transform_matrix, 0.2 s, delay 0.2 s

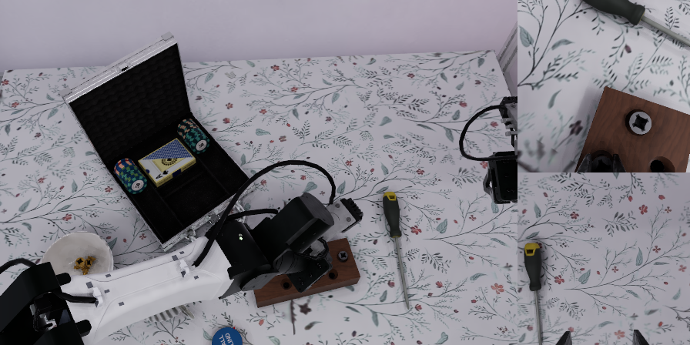R 344 -378 175, 33 0 -94, 1 -100 0, 44. L 295 -109 53, 31 -51 -80, -86 -51 -1, 14. Camera 17 -18 811, 50 1 -87, -3 -100 -2
right matrix: 0.944 0.013 0.331 0.344 0.012 -1.000 0.003 -0.378 0.331 0.001 -0.944 0.175; gripper: 0.044
left matrix: 0.405 -0.860 0.309 0.295 -0.691 -0.510 -0.513 -0.109 0.599 -0.006 -0.801 0.053; gripper: 0.014

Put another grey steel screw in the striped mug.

right matrix: 0.944 0.012 0.331 0.344 0.012 -1.000 0.003 -0.379 0.331 0.002 -0.944 0.175; gripper: 0.045
left matrix: 0.347 -0.863 0.367 0.299 -0.586 -0.505 -0.634 -0.118 0.733 0.005 -0.681 0.141; gripper: 0.013
